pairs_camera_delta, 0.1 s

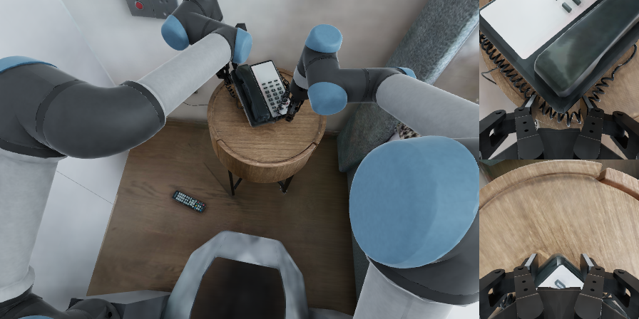R 171 -157 855, -7 39 92, -44 81 -38, 52. L -24 -293 908, 30 53 79, -42 82 -39, 52. Camera 1343, 0 -41 -91

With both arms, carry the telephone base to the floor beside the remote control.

R: position x=-16 y=-3 z=-9 rotation rx=+1.2 ry=-1.1 rz=-0.5 grip=+1 | L: position x=-2 y=+6 z=-12 rotation rx=+0.3 ry=+0.7 rz=+0.0 grip=-1
